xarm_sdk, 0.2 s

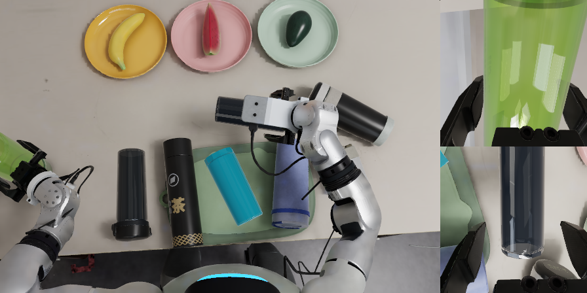R 378 -92 92, 33 39 -86, 94 -15 30, 75. L 283 436 123, 55 79 -29, -82 57 0, 72. Camera 76 16 939, 27 0 -96, -1 -100 0
right.set_servo_cartesian([378.3, -92.2, 91.9, 161.0, -24.5, 89.1])
right.set_gripper_position(775)
left.set_servo_cartesian([282.7, 435.5, 123.1, -179.6, 73.4, -124.3])
left.set_gripper_position(744)

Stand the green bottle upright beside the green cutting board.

right.set_servo_cartesian([378.4, -92.4, 92.0, 161.1, -24.5, 89.0])
right.set_gripper_position(766)
left.set_servo_cartesian([281.2, 435.4, 120.2, -181.7, 72.7, -126.1])
left.set_gripper_position(375)
